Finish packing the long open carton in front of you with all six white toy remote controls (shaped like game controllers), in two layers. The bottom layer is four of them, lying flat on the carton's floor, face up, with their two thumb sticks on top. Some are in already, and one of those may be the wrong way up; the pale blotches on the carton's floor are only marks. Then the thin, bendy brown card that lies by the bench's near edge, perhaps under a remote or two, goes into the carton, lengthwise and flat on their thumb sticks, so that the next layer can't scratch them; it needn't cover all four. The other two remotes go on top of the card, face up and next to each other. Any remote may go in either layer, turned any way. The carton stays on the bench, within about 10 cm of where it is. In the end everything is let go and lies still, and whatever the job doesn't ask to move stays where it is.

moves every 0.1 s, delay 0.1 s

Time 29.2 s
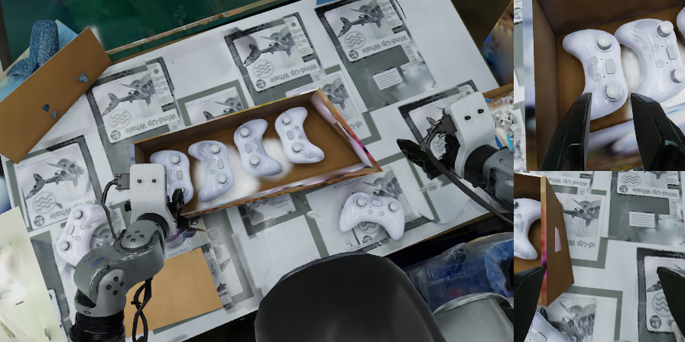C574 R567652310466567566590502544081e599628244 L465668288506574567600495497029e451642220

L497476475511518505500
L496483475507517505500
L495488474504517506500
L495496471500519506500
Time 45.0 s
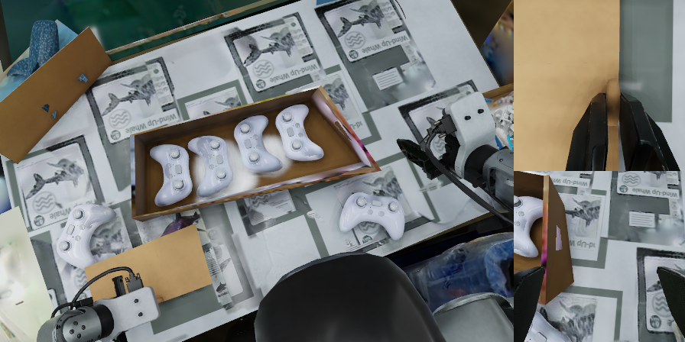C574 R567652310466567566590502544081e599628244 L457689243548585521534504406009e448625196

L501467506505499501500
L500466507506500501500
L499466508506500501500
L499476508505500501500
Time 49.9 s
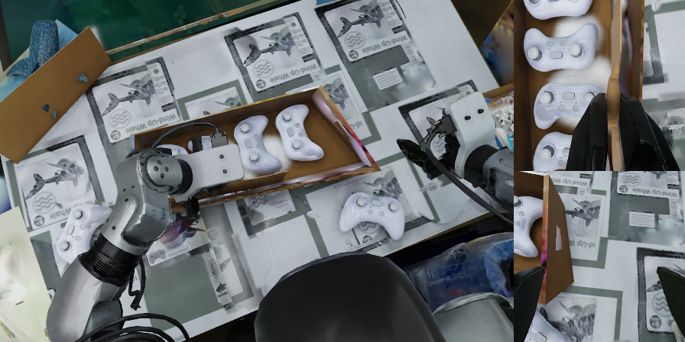C574 R567652310466567566590502544081e599628244 L489661292551584519520510403009e450627241

L500479499
L500477499501498500500
L500475499501498500500
L499472498502498500500
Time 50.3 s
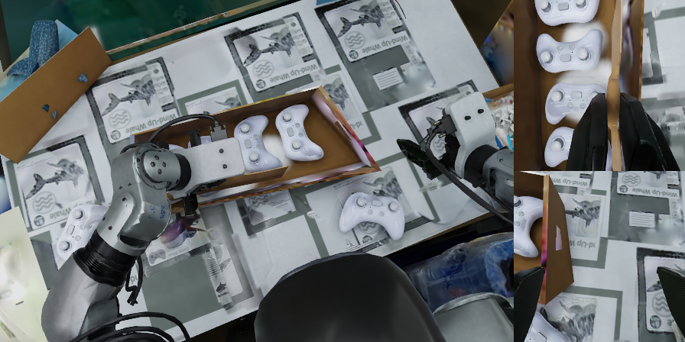C574 R567652310466567566590502544081e599628244 L489654292549584521521512403009e450624242

L498471501503498500500
L498471504505498501500
L495481516507497501500
L491490526509497502500e501492504
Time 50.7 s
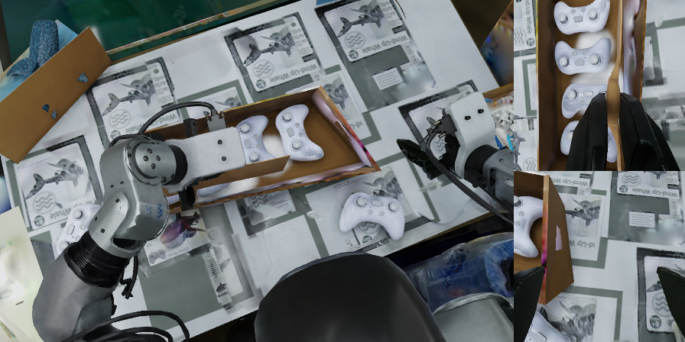C574 R567652310466567566590502544081e599628244 L489644293548584526522517404009e450620244

L488497534511497502500e503496506
L487500535512497503500
L488503534511497503500
L488501536512498504500
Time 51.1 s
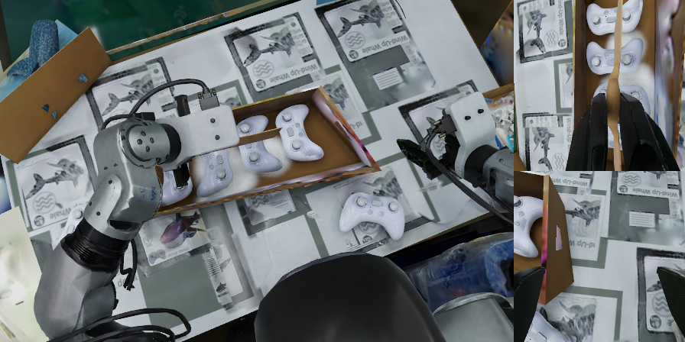C574 R567652310466567566590502544081e599628244 L486643304545581537525529408009e451618246

L488501534511498503500
L488501533510498503500
L490502526508499503500
L492502520506499502500
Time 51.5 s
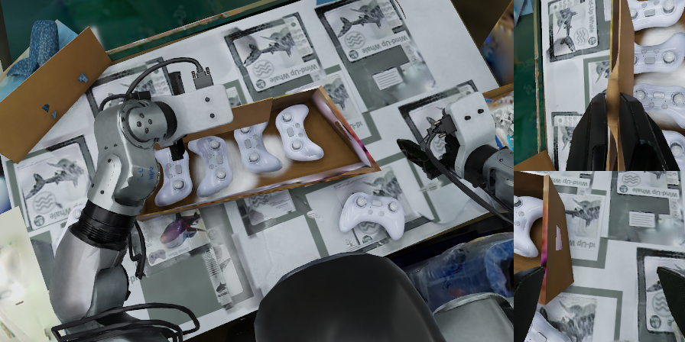C574 R567652310466567566590502544081e599628244 L482644315542577548525540412009e454620249

L494503514504500501500
L496504511503500501500
L497506508
L498507506
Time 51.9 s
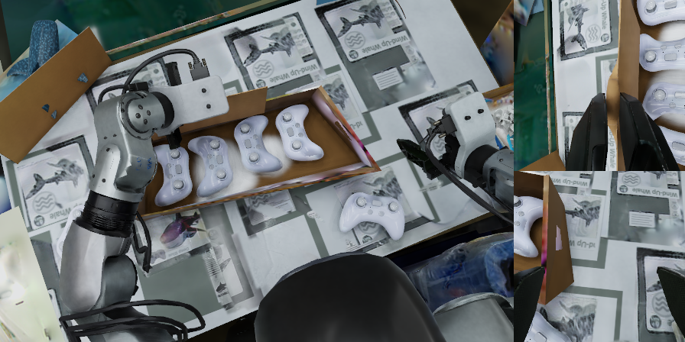C574 R567652310466567566590502544081e599628244 L480646320541576551525544414009e456621251

L499511504
L499515502501500500500
L500516499
L502514497
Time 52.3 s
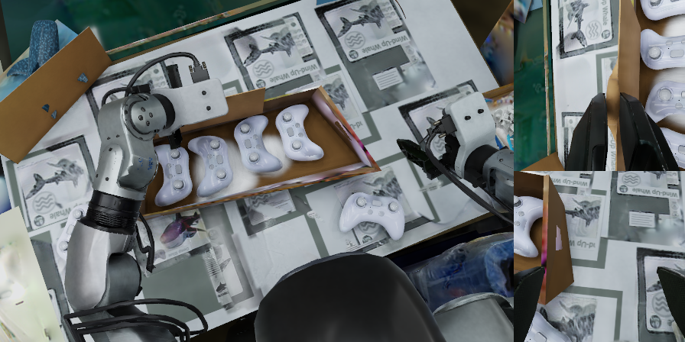C574 R567652310466567566590502544081e599628244 L480650321540576551525545414009e456622251

L506509487497501499500
L507505478493501498500
L507505472490500497500
L510507470490501496500
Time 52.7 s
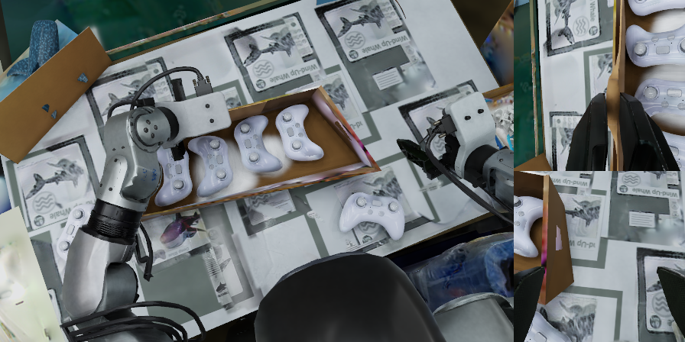C574 R567652310466567566590502544081e599628244 L481654316541578548525541412009e454624249

L509510472491501496500
L509511473492501497500e496511489
L509514476492501497500e497512490
L507515478493500497500
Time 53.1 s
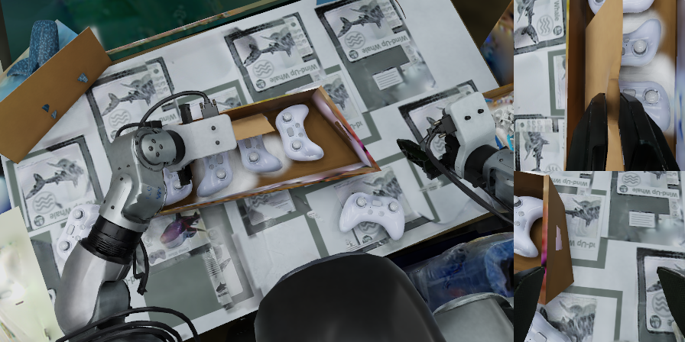C574 R567652310466567566590502544081e599628244 L484659306545581537525529407009e452627245

L506517481494500498500
L505520482494500498500
L505523486496501498500
L503526487496501499500
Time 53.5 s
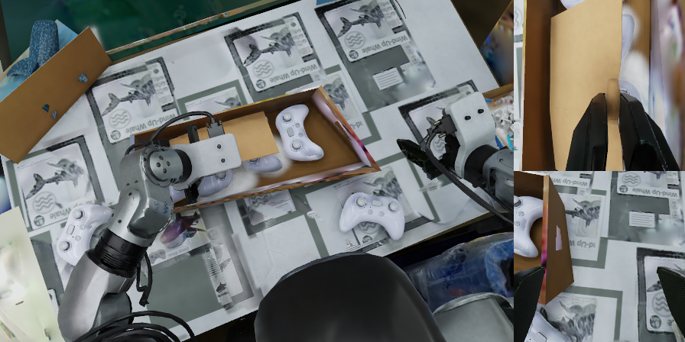C574 R567652310466567566590502544081e599628244 L486666300546583531525521406009e452631242

L503527490497501499500
L502528493
L502519496
L501509498
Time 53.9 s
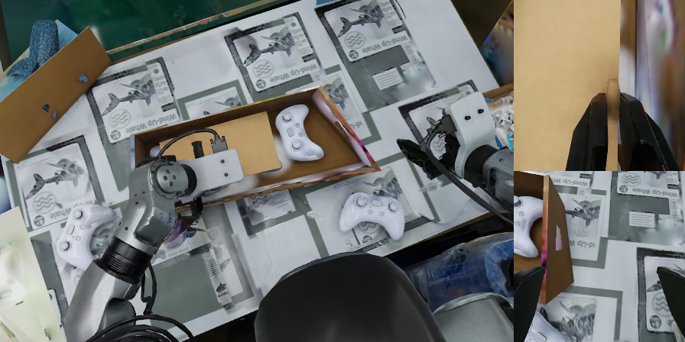C574 R567652310466567566590502544081e599628244 L487675296548583527525517405009e452634239

L501502499
L501501499
hold
L501501499499500500514
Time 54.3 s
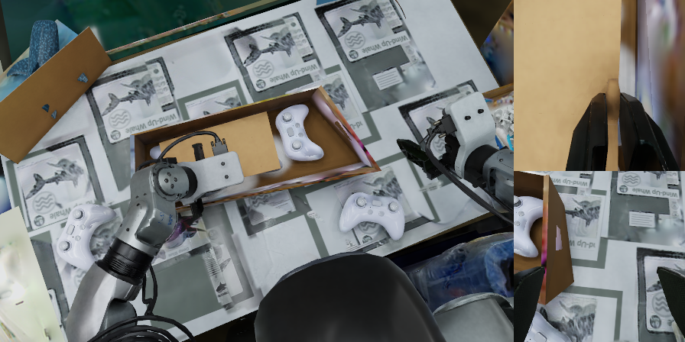C574 R567652310466567566590502544081e599628244 L487676296548584528525517405009e452635239

L501501499499500500513
L500501499499500500509
hold
hold
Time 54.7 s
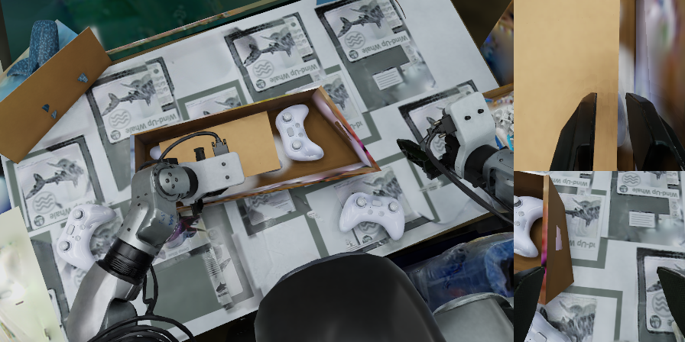C574 R567652310466567566590502544081e599628244 L487676296548584527525517405021e452635239

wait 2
L497476499500500498506
L495452498500500497506
L473449490497492494540
L454461481493485492540
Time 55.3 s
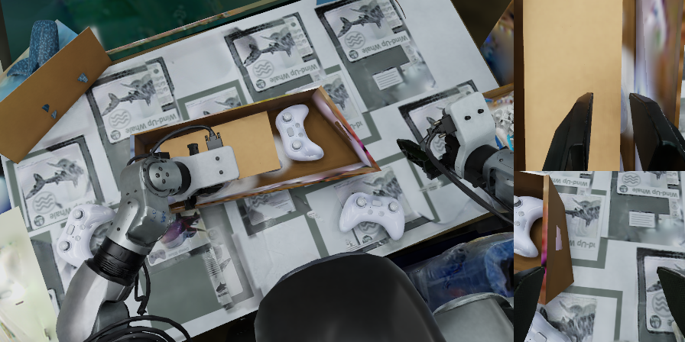C574 R567652310466567566590502544081e599628244 L485667296548583527526516405033e450631238

L439481474490478492538
L436491474490475492519
L433501474491473494507
L433504474493472495500
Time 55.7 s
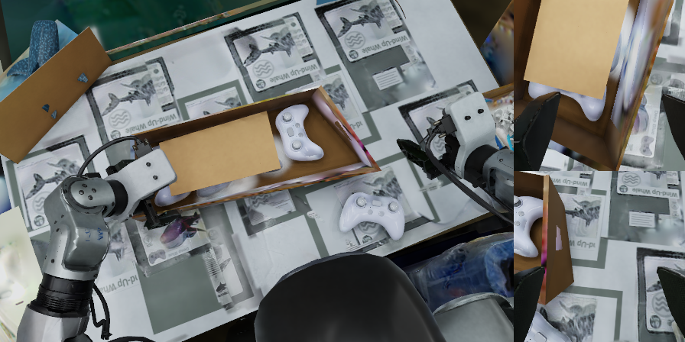C574 R567652310466567566590502544081e599628244 L463662286546584529551502414077e444625227

L433508474494471497500
L434511475496471498500
L439514477498472501500
L443516478498474503500
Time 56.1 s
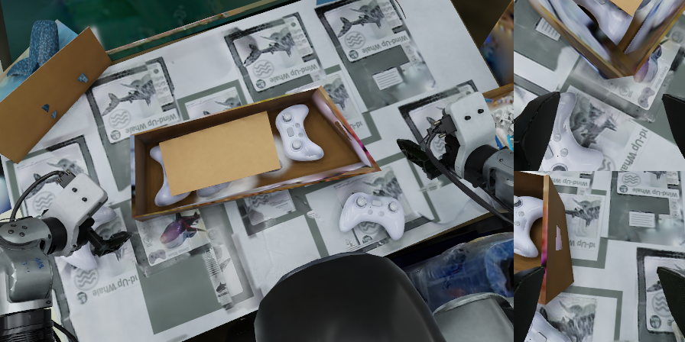C574 R567652310466567566590502544081e599628244 L441667276538585535577492437077e443622218

L451515481499477503500e502507491
L455514483500479503500e502510495
L471510488500487503500
L484502494500494503500
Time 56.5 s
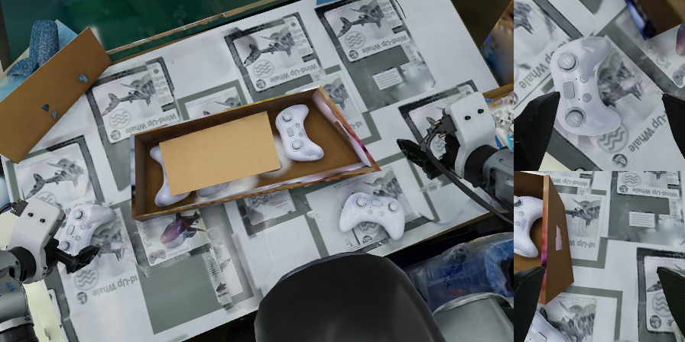C574 R567652310466567566590502544081e599628244 L426673269527586542591492459077e443624215

L494499498
L496500497
L496500498
L496500498
L497500498
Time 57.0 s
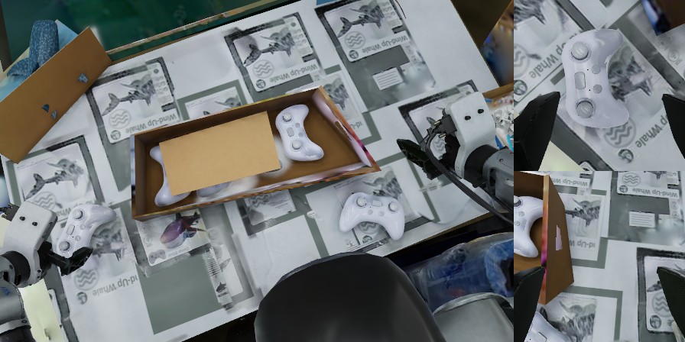C574 R567652310466567566590502544081e599628244 L423674269525587543592493461077e443625215

hold
hold
hold
hold
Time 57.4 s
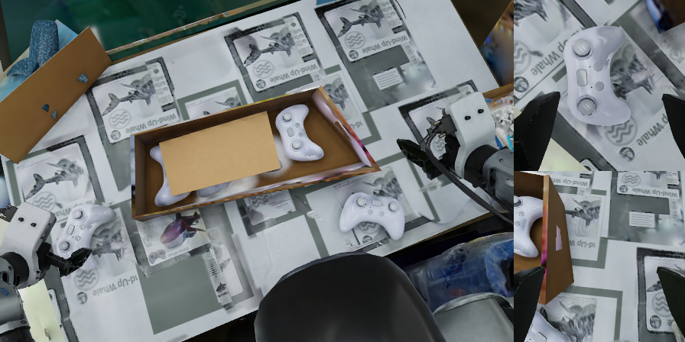C574 R567652310466567566590502544081e599628244 L423674268524587543592494462077e443625215

L496510502502496501500
L492522504503493501500
L492528507504492501500
L492528507503493502500
L496526507501496502500
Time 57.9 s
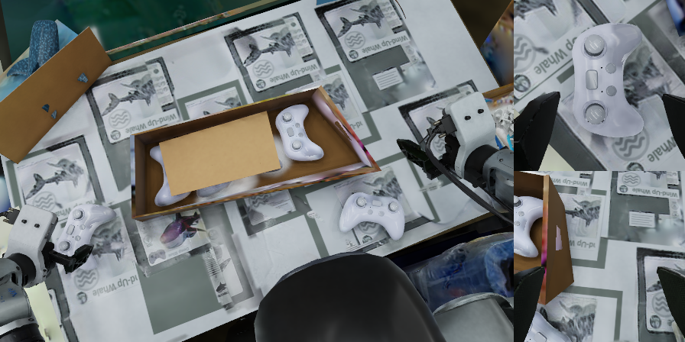C574 R567652310466567566590502544081e599628244 L421680270519585548595496469077e444629216

L498524508500497501500
L500521508
L502521507
L502514503
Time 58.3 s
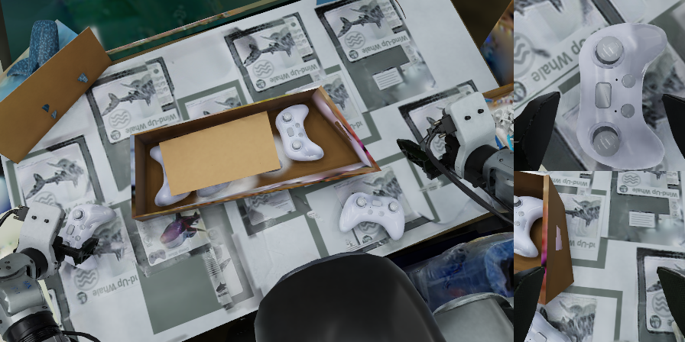C574 R567652310466567566590502544081e599628244 L420687274517585550596498472077e446633220

L502508500
L502503499499501501460
L502503500499501500460
L503502500500501500460
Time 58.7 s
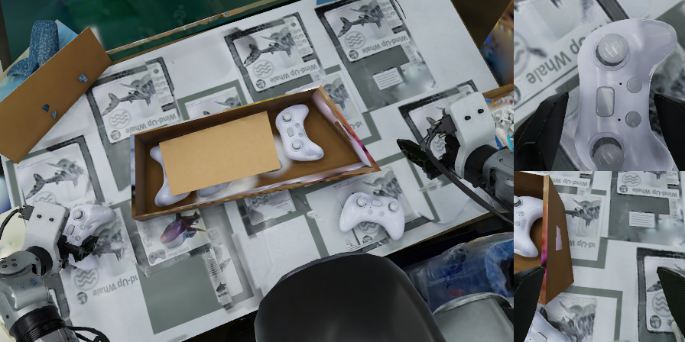C574 R567652310466567566590502544081e599628244 L420690274516585550596498472058e447634222

L502502500499501500460
L503501501500501500460
L502502500499500499460
L502492500
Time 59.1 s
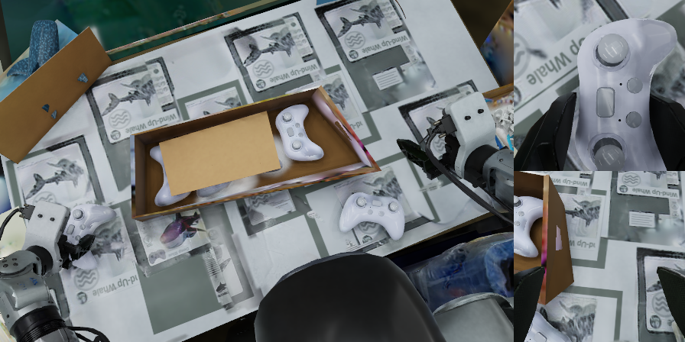C574 R567652310466567566590502544081e599628244 L420690274515585550596499472052e446634222

L501483500
L501476501
L500473503502501499490
L501481502
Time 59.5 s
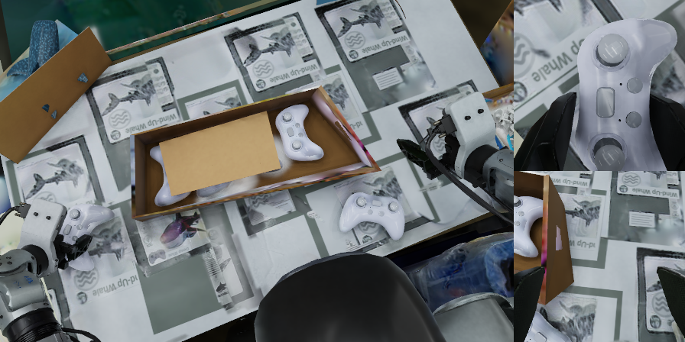C574 R567652310466567566590502544081e599628244 L420685273516586548596498472052e445632220

L500489502
L500495502
L498496502
L498495502
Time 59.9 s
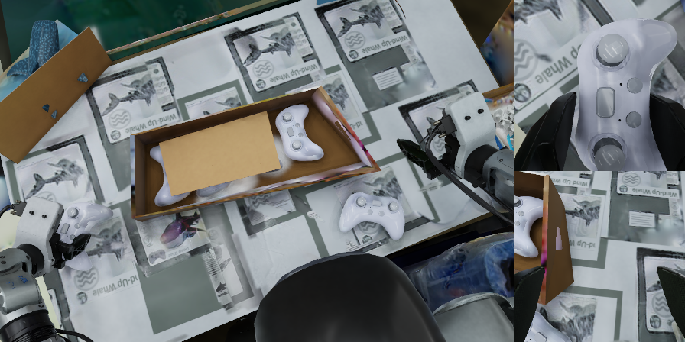C574 R567652310466567566590502544081e599628244 L421683274517586548596497471052e445631220

L498496502
L498496502
L498497501
L499498500
hold
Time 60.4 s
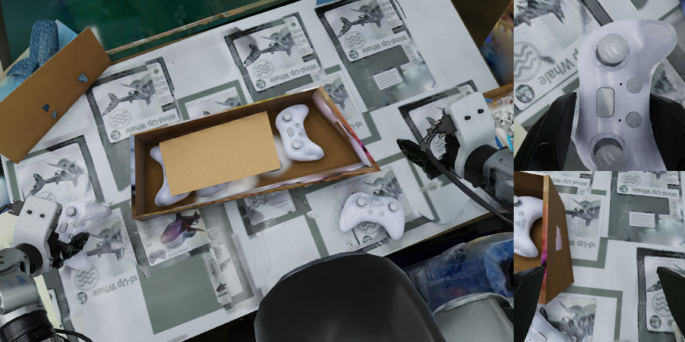C574 R567652310466567566590502544081e599628244 L420682274517586549596498471052e445631220

hold
hold
hold
L508479508510494496490
L517458515521488492490
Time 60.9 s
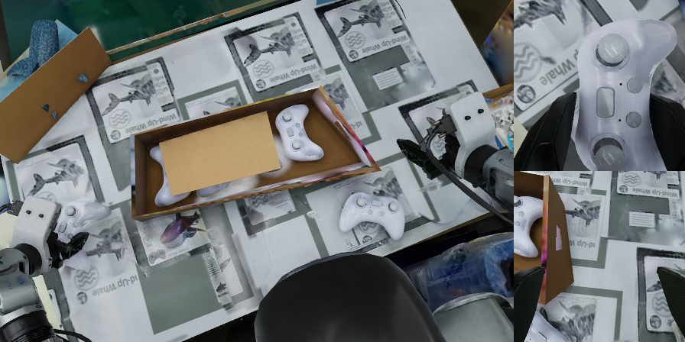C574 R567652310466567566590502544081e599628244 L421681274517585550596498472052e445630218

L528440525526484490490
L535430534527483491490
L540441532520485492490
L543455527515487493490
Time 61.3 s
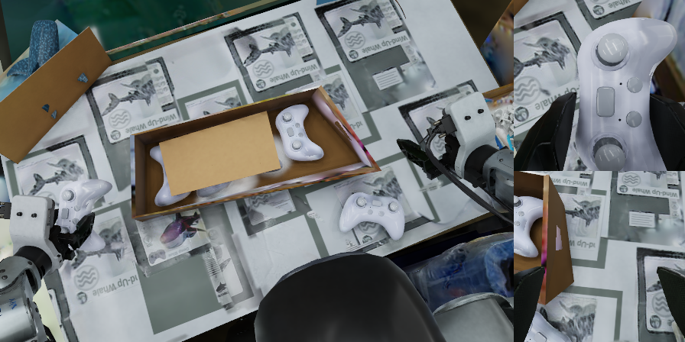C574 R567652310466567566590502544081e599628244 L429664281512568573599493490052e445631210

L544476521509490495490e512532515
L542487517505492498490e515533522
L538495514501493501490
L536499511499494502490
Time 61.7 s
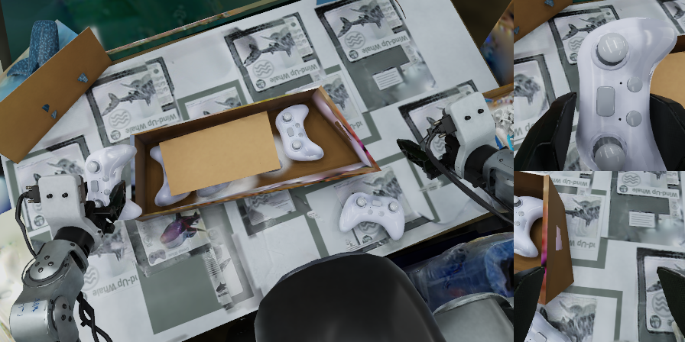C574 R567652310466567566590502544081e599628244 L444655290505557582599488502052e449640214

L539503511498496502490
L537503511498497503490e514512523
L537504511496499504490e509505521
L539506512494499503490
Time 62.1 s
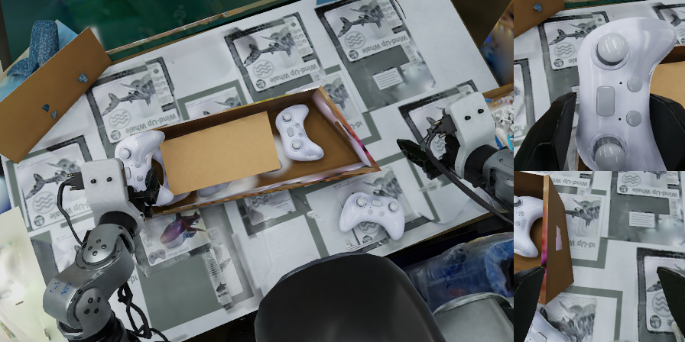C574 R567652310466567566590502544081e599628244 L455654294497558581599492509052e455647225

L540511514490498501490
L537518512485497501490e508495530
L529528509479496502490e505490528
L522536507475495502490
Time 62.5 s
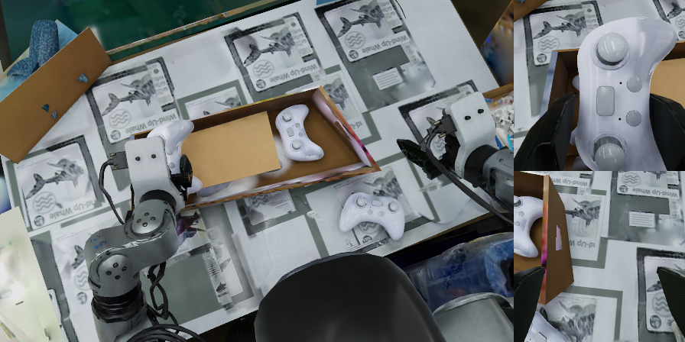C574 R567652310466567566590502544081e599628244 L466656299491566574599497514052e458646234

L513537505477495501490
L509536503480497500490
L504527502488498500490
L504520503495500501490
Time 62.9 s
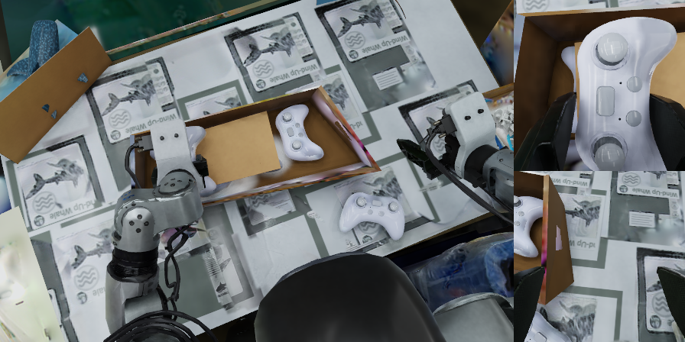C574 R567652310466567566590502544081e599628244 L469668301486583555598503521052e460643241

L504515505
L504514505
L504509504
L505504503
